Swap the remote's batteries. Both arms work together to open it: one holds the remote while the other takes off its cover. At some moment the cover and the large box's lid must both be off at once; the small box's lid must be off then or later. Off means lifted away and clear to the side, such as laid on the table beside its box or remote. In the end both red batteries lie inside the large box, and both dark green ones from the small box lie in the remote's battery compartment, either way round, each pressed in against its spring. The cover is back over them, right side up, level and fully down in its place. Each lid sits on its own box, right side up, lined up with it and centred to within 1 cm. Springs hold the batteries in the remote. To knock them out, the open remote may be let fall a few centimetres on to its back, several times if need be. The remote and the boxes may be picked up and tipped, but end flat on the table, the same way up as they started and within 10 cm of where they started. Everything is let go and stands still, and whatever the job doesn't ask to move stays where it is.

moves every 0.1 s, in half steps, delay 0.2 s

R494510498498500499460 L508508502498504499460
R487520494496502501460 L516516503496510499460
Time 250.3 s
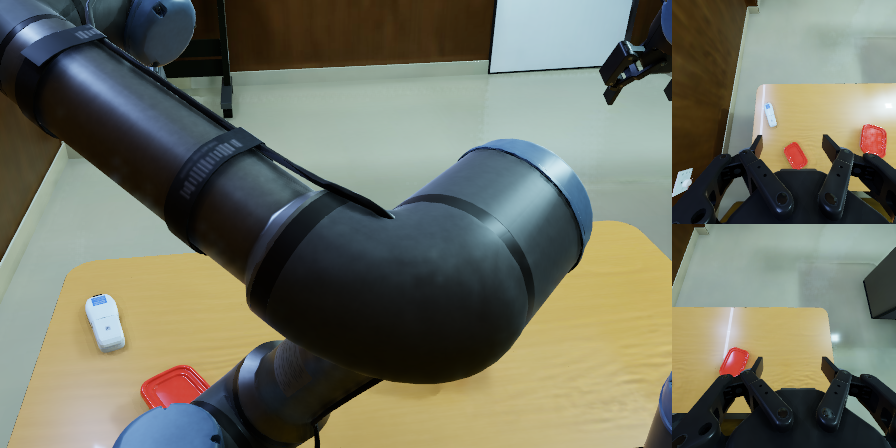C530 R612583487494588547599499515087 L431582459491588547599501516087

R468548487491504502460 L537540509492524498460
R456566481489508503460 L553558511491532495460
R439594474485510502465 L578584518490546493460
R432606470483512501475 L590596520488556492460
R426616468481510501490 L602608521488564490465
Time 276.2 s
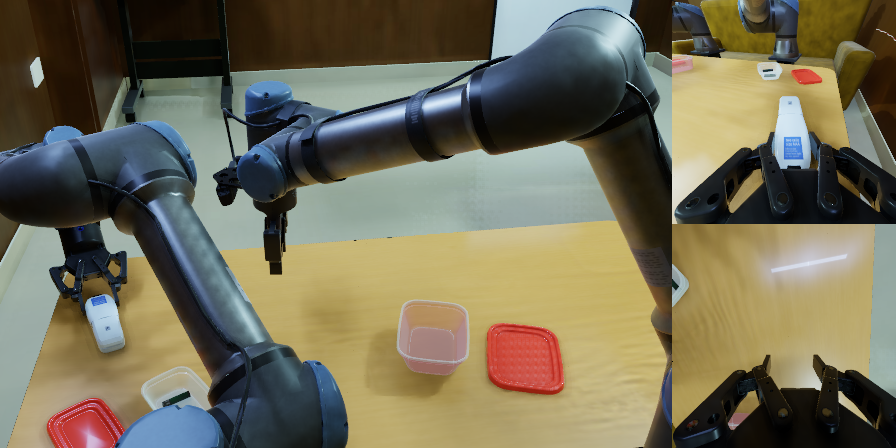C530 R478666505500600500502500600066 L396685495540547421411500455054

L504488501500498500460
L510478503500494500490
L531478509500472500490
L550484514502454501490
L578494525500426500490
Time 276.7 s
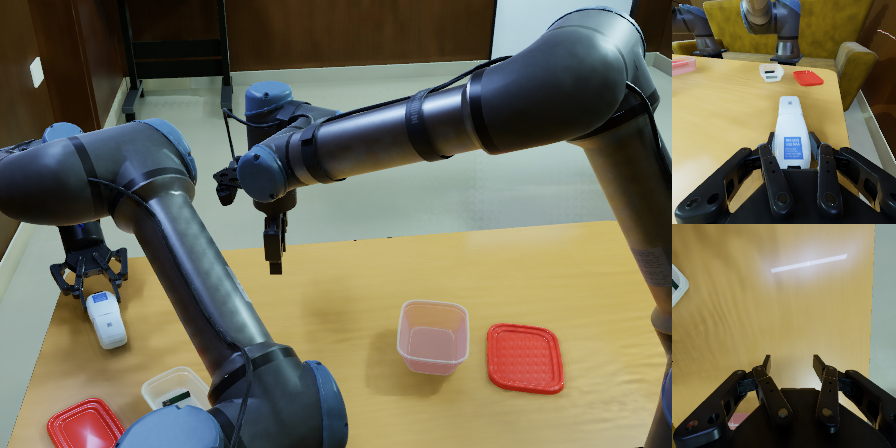C530 R478666505500600500502500600066 L398683495542547423412500452053

L597496530502412501490
R487504501 L608498535500400500490
R475510501 L606496535502400501490
R439522501 L587500529500416500490
R414532502 L570502524502432501490
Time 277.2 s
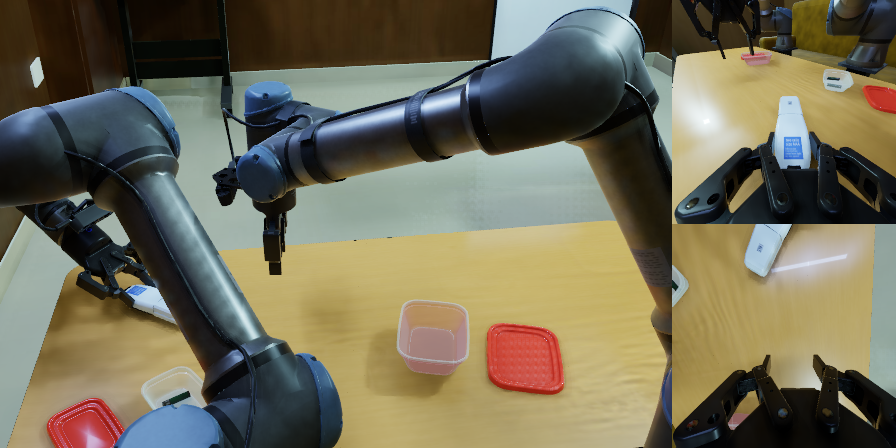C530 R476666505500600500502500600066 L418682502580548463458500409053

R398540502 L539514516500460500490
R399540502 L523522507500478500490
R425530501 L504518501500494500490
R448520501 L502510499
R479510500
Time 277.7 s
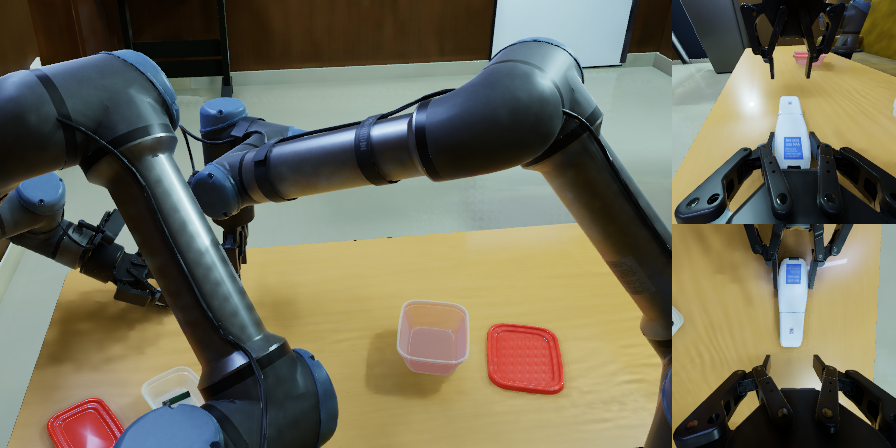C530 R457674505500600500502500600066 L430684506588548497497500400053

R490504499
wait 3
R494506500499502502500
R489514501
R480532505
R476546505
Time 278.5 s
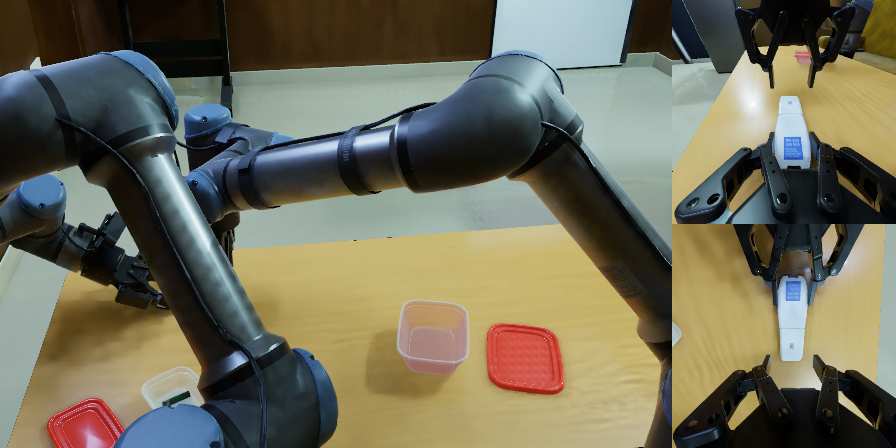C530 R452676505500600500503500600066 L430685506588548498497501400053

R482544503
R492534500
R500516500
R500510500
hold
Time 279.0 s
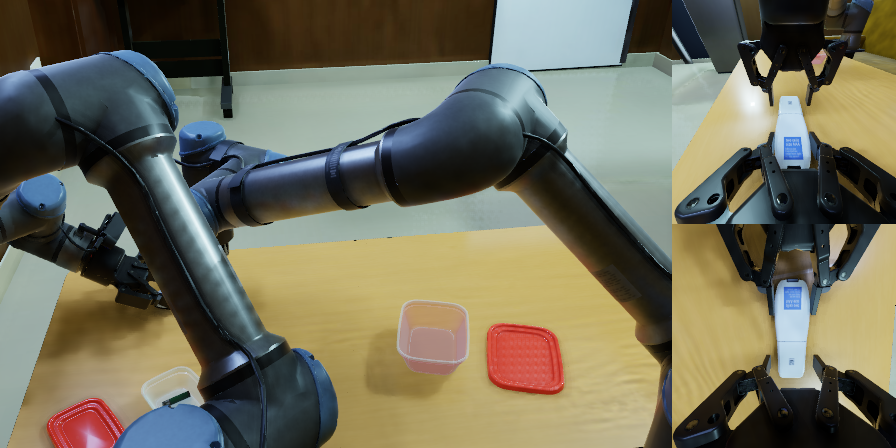C530 R449684506499600500503500600066 L430685506588548498497501400053

hold
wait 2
R500500500500502500460
R500500500500502500460
R500500500500502500460
R500500500500498500460
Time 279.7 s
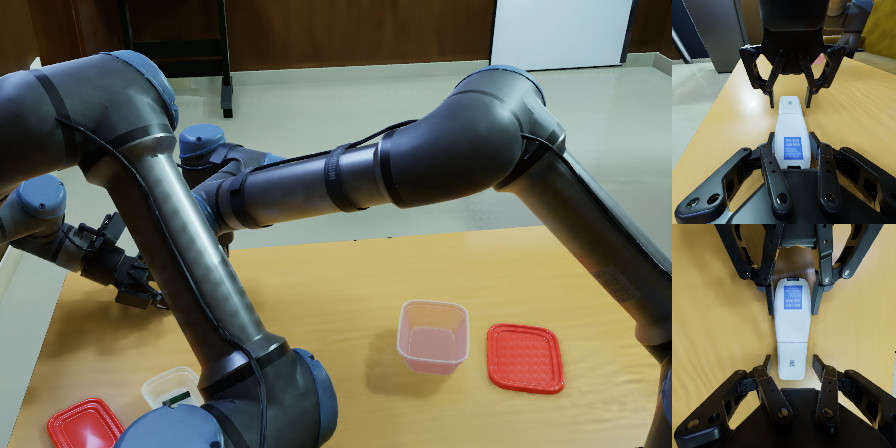C530 R449685506499600500504500600057 L430685506588548498497501400053

R500500500500500500460
R500500500500500500460
R500496500500502500460
R500492500
R500484500
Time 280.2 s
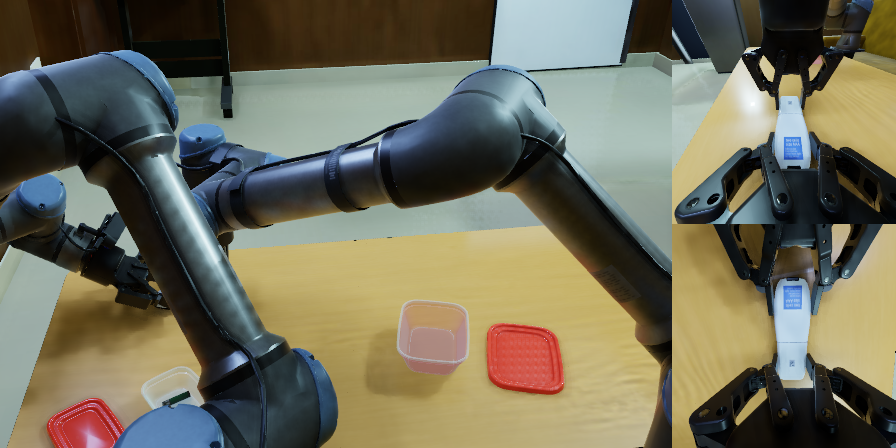C530 R449685506499600500504500600044 L430685506588548498497501400053

R500476500
R501466504
R500460508
R499466533
R499474554
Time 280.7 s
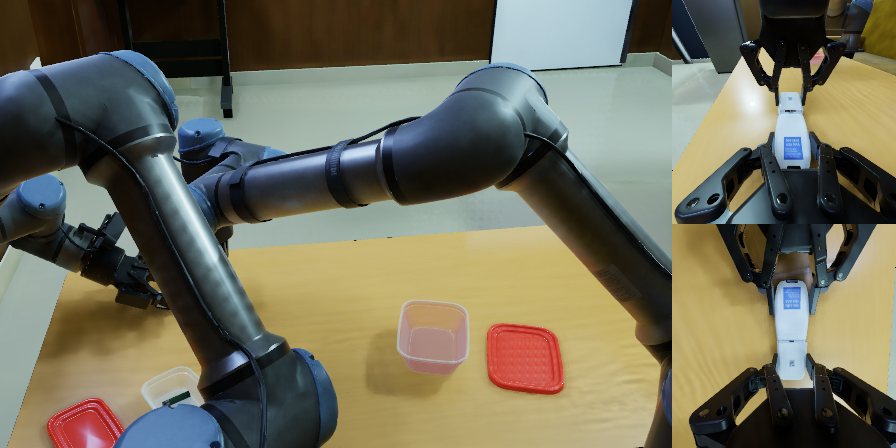C530 R449681506500600500504500600044 L431685506588547498497500400053

R501488592500498500490
R503498613
R501508613
R502516594
R500536556
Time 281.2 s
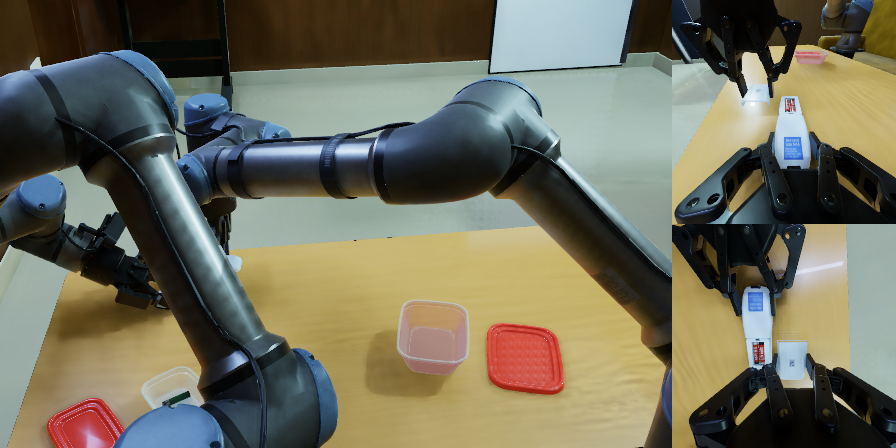C530 R449677524500600500503500600044 L430685506588548498497501400053

R501548534
R500550508
R501538504
R502522501
R502510501
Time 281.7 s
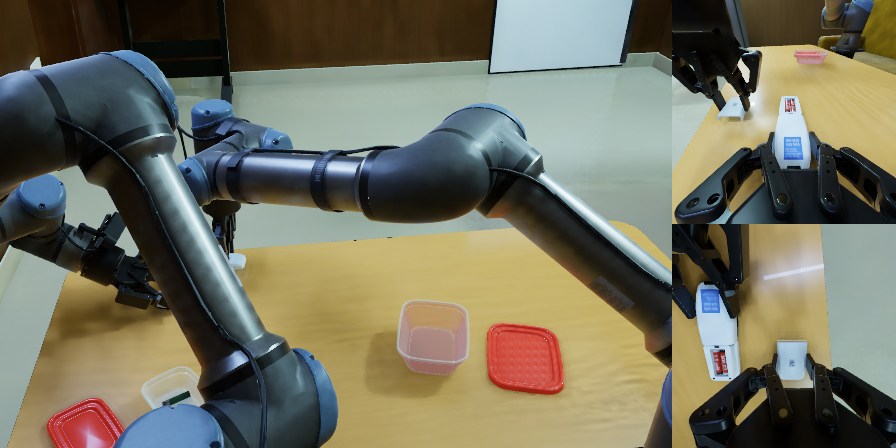C530 R449685534500600500503500600044 L430685506588548498497501400053

hold
hold
hold
R500500500500498500531
R500500500500498500531
R501488498499500502531
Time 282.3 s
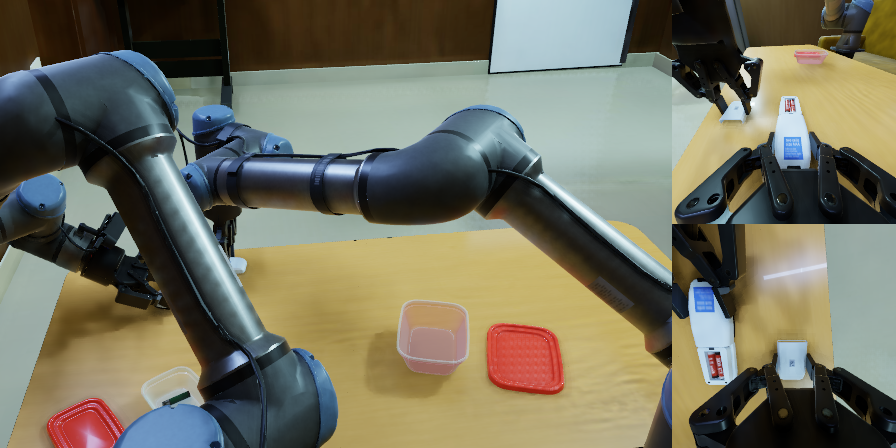C530 R449687534500600500503500600044 L430685506588548498497501400053

R501474498499500502523
R501440482501500511511
R501414467502500521500
R501388438502500538500 L500486500
R501382419501500548500 L500474500502500501490
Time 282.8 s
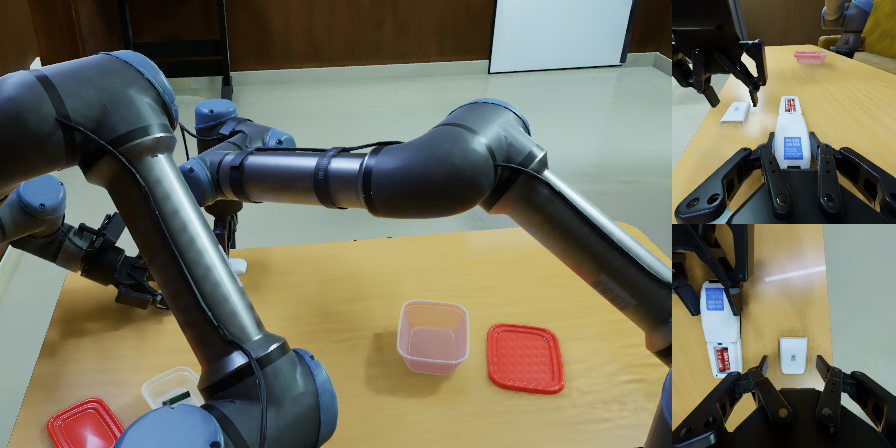C530 R449682532496600500503501600075 L430685506588548498497501400053

R504374407501500552500 L502450501520508497490
R504374407503500555500 L504436501535516495490
R504390422503500547500 L506432502565532490490
R503406432503500540500 L508438502585540487490
R501436454500500527500 L510442503604546484490
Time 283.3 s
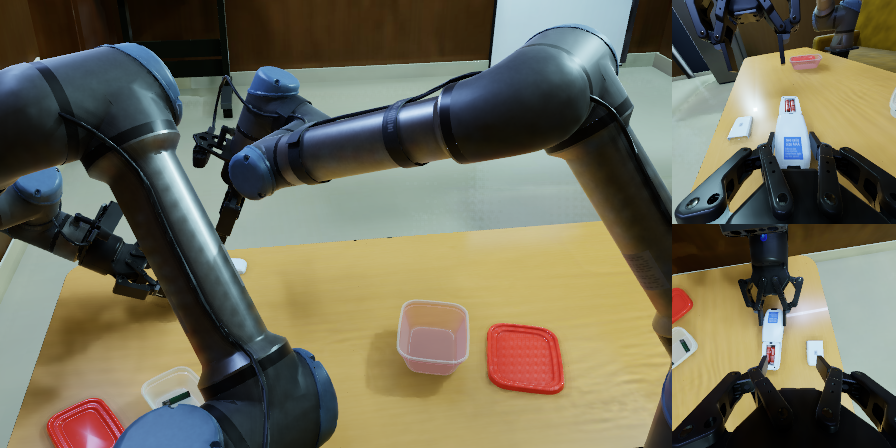C530 R450656514459591501503501600075 L431676505589546498490515402053

R501454467501500519500 L510444501606546485490
R500478485500500508500 L508448502611544484490
R500486494 L506452502613544485490
R498494499 L506460502613540485490
R498494499 L506464502613538485490
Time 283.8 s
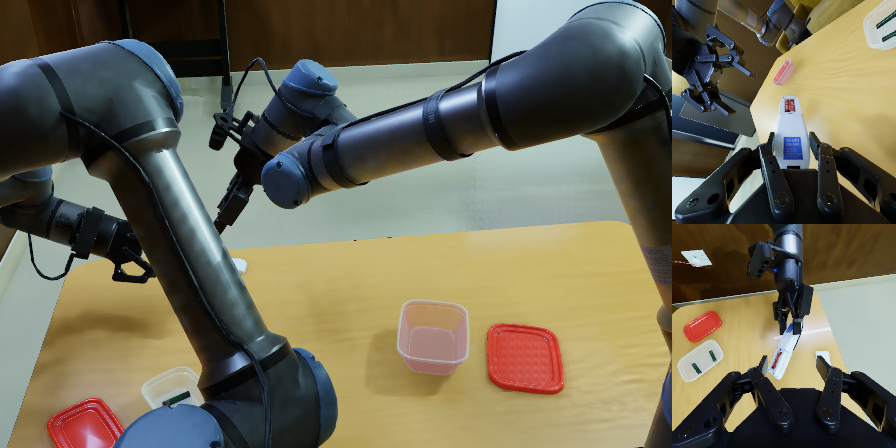C530 R451645505444583501503501600075 L434664506594535499469582453053

R498494499 L506470502613534483490
R498494499 L504472501616532481490
R498494499 L504476501618528482490
R498496499 L502480501618524482490
L502486501615520483490
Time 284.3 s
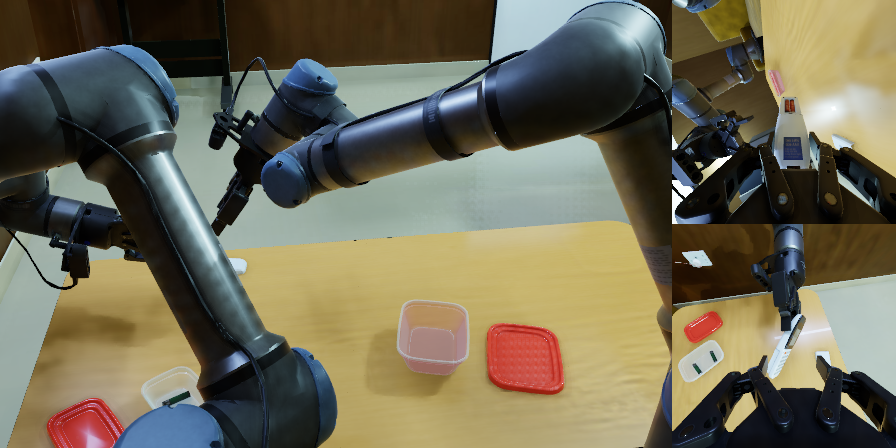C530 R451645505444583501503501600075 L435656506597523498480587546053

L502488501611518484490
L502492501595514488490
L499494502579512487490
R496508501 L499496502552508492490
R489516501 L499498502535506494490
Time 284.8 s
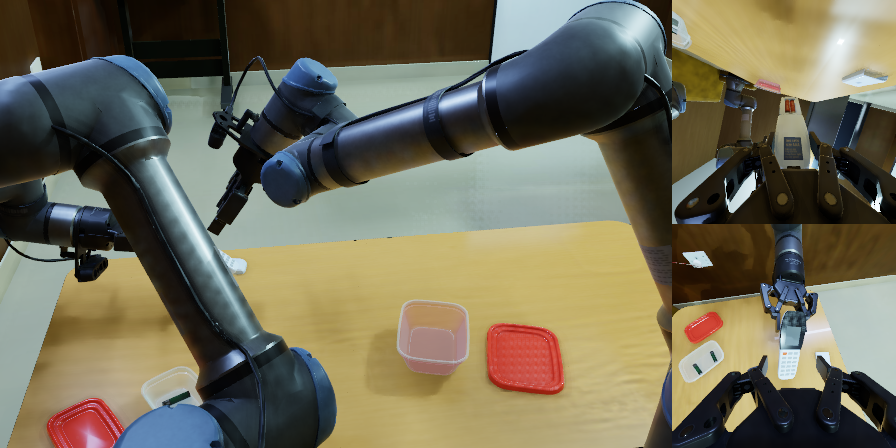C530 R451645505444583501503501600075 L436653506599512498499521598053

R477536502 L500498500515502498490
R466554501
R462564502
R462562502
R470550502
